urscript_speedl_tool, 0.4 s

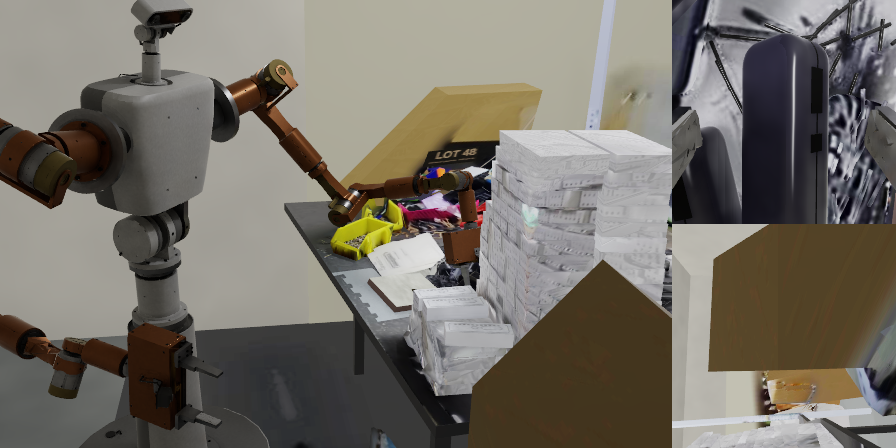R -194 645 969, 90 8 -43, -8 100 3, 84. L 382 811 1752, 14 94 -31, -91 0 -40, 59. Base. Camera 876, 0 34 94, 100 0 0

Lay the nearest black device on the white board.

speedl(in_tool([0.000, 0.000, 0.000, 0.00, 0.00, 0.00]), a=5) # right
rq_move(1) # right
speedl(in_tool([-0.002, -0.003, 0.049, 0.01, 0.00, 0.00]), a=5) # left
rq_move(74) # left
set_base([0.000, 0.000, 0.000])
